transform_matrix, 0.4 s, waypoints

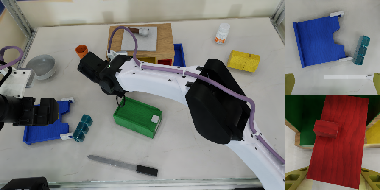R 388 109 50, 63 -3 -77, -3 -100 2, 45. L 199 315 181, 41 3 -91, -1 -100 -4, 93. Camera -41 14 619, 54 4 -84, -1 -100 -5
right matrix: 0.774 -0.031 0.632 0.388 -0.012 -0.999 -0.035 0.109 0.633 0.020 -0.774 0.050; gripper: 0.045
left matrix: 0.910 -0.009 0.414 0.199 -0.026 -0.999 0.034 0.315 0.413 -0.042 -0.910 0.181; gripper: 0.093

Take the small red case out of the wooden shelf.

right matrix: 0.790 0.004 0.613 0.299 0.008 -1.000 -0.004 -0.010 0.613 0.008 -0.790 0.116; gripper: 0.000
left matrix: 0.911 -0.009 0.412 0.199 -0.026 -0.999 0.034 0.315 0.412 -0.042 -0.910 0.181
